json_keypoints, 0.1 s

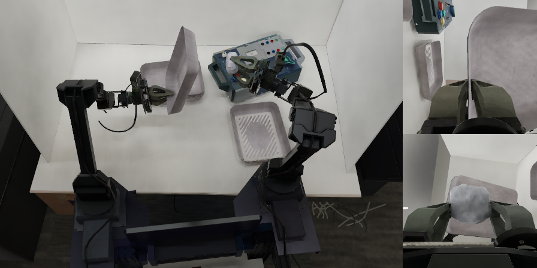R 324 -176 356, 58 81 9, 12 3 -99, 55. L 350 31 198, -2 -100 0, 3 0 100, 2. Camera -425 15 1233, 50 -6 -86, -12 -99 0
{"right": {"points": [254.5, -272.5, 344.6, 319.7, -176.6, 393.0, 328.7, -174.4, 318.7]}, "left": {"points": [351.7, 151.4, 197.9, 350.0, 31.5, 209.4, 349.3, 31.4, 187.6]}}

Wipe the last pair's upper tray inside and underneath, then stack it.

{"right": {"points": [269.4, -239.7, 353.5, 338.0, -149.7, 400.4, 338.8, -138.7, 352.1]}, "left": {"points": [351.0, 146.6, 196.1, 352.1, 27.6, 214.5, 352.0, 26.2, 194.6]}}
